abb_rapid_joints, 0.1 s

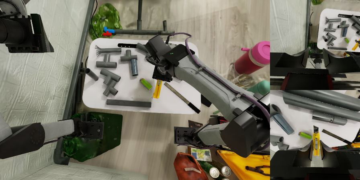R joints 38 98 73 -56 12 48, 260 -91 84, 25 -6 -97, -20 -98 1, 25. L joints 12 85 110 -87 5 9, 273 330 303, 47 1 -88, 3 -100 1, 54. Camera 56 -2 712, 22 4 -98, 6 -100 -3
T_ROB_R: MoveAbsJ [37.7,97.5,73.3,-56.0,11.6,48.3], vmax, fine, tool0;
T_ROB_R: g_MoveTo 25.2;
T_ROB_L: MoveAbsJ [12.0,85.4,110.3,-87.4,5.1,8.9], vmax, fine, tool0;
T_ROB_L: g_MoveTo 54.0;

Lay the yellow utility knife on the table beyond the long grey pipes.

T_ROB_R: MoveAbsJ [32.7,100.1,76.0,-53.5,8.8,33.7], vmax, fine, tool0;
T_ROB_R: g_MoveTo 0.0;
T_ROB_L: g_MoveTo 55.0;
